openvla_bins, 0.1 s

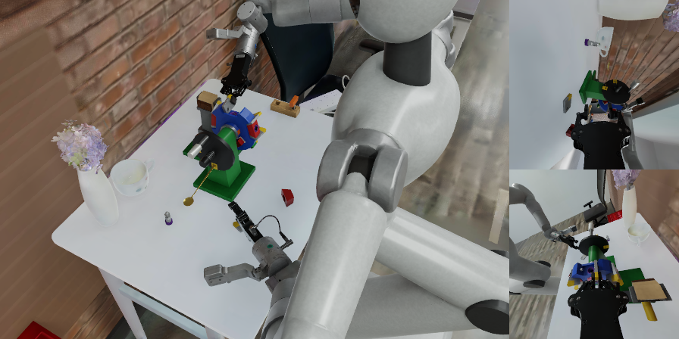R -64 -193 1230, -23 95 -23, -83 -7 56, 7. L -43 111 1107, -45 -47 76, -32 -71 -62, 47. Camera 983, 0 -68 -73

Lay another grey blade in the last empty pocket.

128 128 128 128 129 127 0 128 128 128 128 128 128 178
